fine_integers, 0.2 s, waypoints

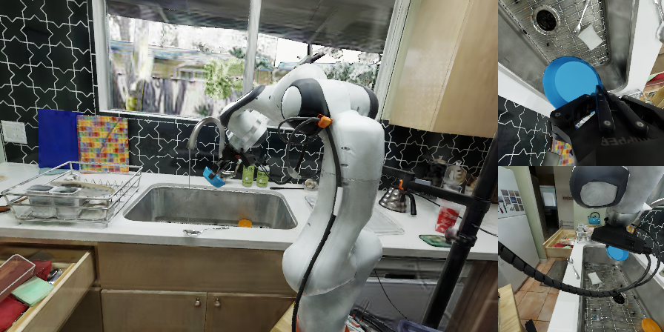R 597 -190 159, 45 31 -84, -39 91 13, 3. Camera -113 492 505, 58 -77 -28, -77 -63 10
59707,-18989,15948,-4695,25532,3159,309

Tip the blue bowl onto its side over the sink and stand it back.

59565,-17396,15149,-5184,27101,689,10
